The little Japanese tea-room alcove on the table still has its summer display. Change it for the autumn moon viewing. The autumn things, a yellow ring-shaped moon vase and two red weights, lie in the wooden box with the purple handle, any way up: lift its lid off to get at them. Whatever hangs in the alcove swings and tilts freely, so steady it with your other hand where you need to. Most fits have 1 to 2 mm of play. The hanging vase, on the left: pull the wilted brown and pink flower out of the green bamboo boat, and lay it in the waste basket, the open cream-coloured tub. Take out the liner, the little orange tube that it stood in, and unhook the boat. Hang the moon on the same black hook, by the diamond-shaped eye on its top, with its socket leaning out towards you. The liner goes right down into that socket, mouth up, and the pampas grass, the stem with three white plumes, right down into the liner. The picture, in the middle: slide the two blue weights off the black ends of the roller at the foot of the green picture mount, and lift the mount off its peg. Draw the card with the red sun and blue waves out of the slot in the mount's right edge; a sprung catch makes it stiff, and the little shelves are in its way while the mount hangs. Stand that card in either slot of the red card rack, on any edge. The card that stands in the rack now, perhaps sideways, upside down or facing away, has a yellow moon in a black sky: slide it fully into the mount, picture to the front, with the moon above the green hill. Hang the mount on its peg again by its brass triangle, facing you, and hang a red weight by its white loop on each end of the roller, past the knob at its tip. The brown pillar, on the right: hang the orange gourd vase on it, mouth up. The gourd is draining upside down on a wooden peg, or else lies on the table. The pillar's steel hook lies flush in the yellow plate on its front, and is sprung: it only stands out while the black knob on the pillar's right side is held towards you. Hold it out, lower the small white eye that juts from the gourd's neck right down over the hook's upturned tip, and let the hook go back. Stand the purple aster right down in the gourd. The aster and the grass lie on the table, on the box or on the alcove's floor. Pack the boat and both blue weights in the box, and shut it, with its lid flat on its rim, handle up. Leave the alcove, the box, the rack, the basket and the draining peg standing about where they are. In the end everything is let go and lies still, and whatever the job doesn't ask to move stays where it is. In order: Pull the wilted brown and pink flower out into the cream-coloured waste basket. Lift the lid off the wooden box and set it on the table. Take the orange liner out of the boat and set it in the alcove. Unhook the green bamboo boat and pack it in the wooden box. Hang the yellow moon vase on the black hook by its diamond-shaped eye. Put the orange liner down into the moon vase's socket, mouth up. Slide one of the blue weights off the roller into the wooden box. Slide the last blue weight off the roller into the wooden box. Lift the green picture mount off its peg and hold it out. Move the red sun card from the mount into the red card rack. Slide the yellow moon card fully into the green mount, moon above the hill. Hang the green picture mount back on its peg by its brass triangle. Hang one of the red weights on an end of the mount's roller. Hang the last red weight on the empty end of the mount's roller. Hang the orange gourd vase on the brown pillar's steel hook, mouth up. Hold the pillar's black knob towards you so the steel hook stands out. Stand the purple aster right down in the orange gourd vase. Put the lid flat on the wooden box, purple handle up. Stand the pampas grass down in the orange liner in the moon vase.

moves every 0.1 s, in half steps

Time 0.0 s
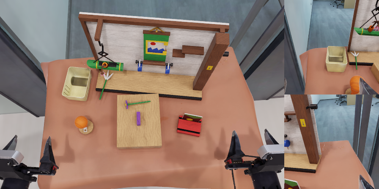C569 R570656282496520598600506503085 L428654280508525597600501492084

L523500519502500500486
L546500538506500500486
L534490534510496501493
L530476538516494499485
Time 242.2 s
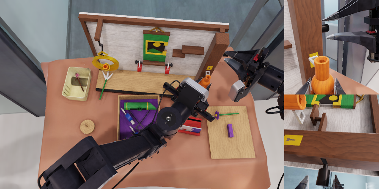C569 R561647336428515568489401509029 L546658322565506575575504434026

R491500516
R495498512
R500498508
R502498506500504500471
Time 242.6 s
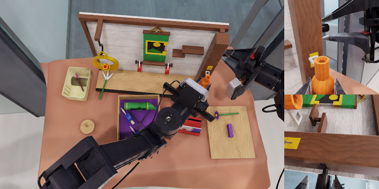C569 R560647337428515568489401509023 L546658322565506575575504434026

R502496506502504500471
R504498504502504500484
R504498504500504500484
R504498504500504500484
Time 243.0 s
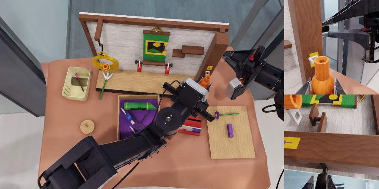C569 R560647337428514568489401509016 L546658322565506575575504434026

R504498504
R502498504
R502498504
R502498504
R502498496 L506502506
R501498488 L511504511
R501498486 L511502511
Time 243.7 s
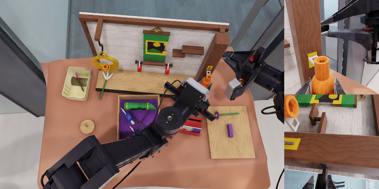C569 R560647337429515569489401510016 L548659323565506575575504434026

R497500482 L509500510498502500490
R497498480 L508500508
R497498480 L508502508
R497500484 L506502504
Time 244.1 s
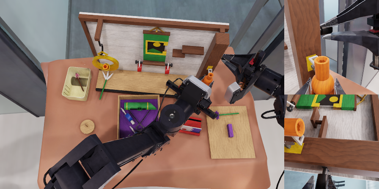C569 R559647334430515570489401510016 L549659324565506575575504434026

R499498490 L506502504
R498498492 L504500504
R498498492 L504502502
R498498494
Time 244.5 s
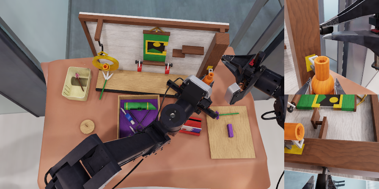C569 R559647334430515570489401510016 L549659325565506575575504434026

R498498494
R498498494
R498498494
R498500496
hold
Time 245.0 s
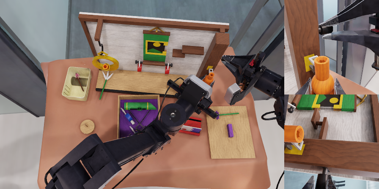C569 R559647334430515570489401510016 L550659325566506575575504434026

hold
hold
hold
hold
